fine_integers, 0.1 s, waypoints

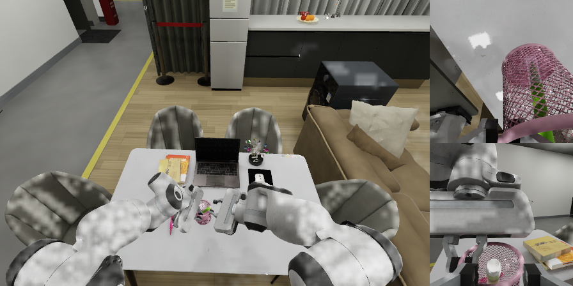R 420 -2 252, 32 93 -21, 95 -32 1, 38. L 388 61 225, -17 -60 -78, 96 -28 0, 8. Camera -44 -16 1135, 70 1 -71, 1 -100 0
42028,-165,25212,-16195,-11734,-13227,3835,38820,6125,22509,21130,15886,-7346,807

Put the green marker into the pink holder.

39861,-5169,27538,-16170,-11579,-13185,3780,38831,6139,22518,21247,15892,-7224,0
